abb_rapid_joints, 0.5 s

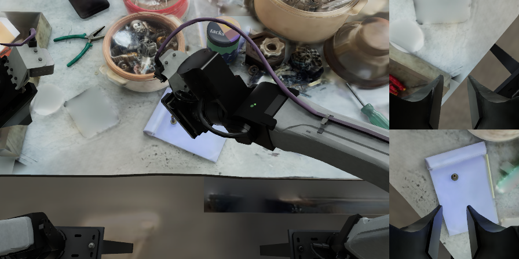R joints 52 93 67 -21 1 1, 261 20 126, 43 53 -73, 78 -63 0, 34. L joints 15 81 74 -76 21 70, 246 344 166, 20 -32 -93, -84 -55 1, 33. Camera -7 -4 712, 37 1 -93, 1 -100 -1
T_ROB_R: MoveAbsJ [52.1,92.8,66.8,-20.7,0.6,0.5], vmax, fine, tool0;
T_ROB_R: g_MoveTo 34.1;
T_ROB_L: MoveAbsJ [14.8,81.0,74.3,-76.5,21.4,70.1], vmax, fine, tool0;
T_ROB_L: g_MoveTo 33.4;

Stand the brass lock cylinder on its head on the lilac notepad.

T_ROB_R: MoveAbsJ [52.1,91.7,67.9,-22.2,0.8,1.0], vmax, fine, tool0;
T_ROB_R: g_MoveTo 34.2;
T_ROB_L: g_MoveTo 34.2;
